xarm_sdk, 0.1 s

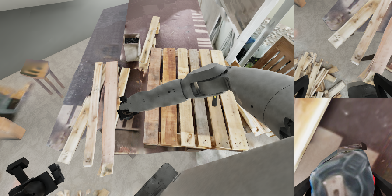R 559 -170 24, 25 -10 -96, -36 -93 0, 76. L 446 259 323, 56 -9 -82, -16 -99 0, 90. Base. Head -42 60. Camera 185 5 913, 37 -34 -87, -68 -74 0
right.set_servo_cartesian([558.6, -170.0, 24.3, 179.9, -15.4, -21.0])
right.set_gripper_position(720)
left.set_servo_cartesian([446.4, 259.4, 323.2, 180.0, -34.9, -9.4])
left.set_gripper_position(846)
base.move(0.0, 0.0, 0.0)
head.move(-42.3, 60.3)

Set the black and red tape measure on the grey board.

right.set_servo_cartesian([558.5, -170.0, 24.3, 179.9, -15.4, -21.0])
right.set_gripper_position(339)
left.set_servo_cartesian([446.6, 259.6, 323.4, 180.0, -34.9, -9.4])
left.set_gripper_position(845)
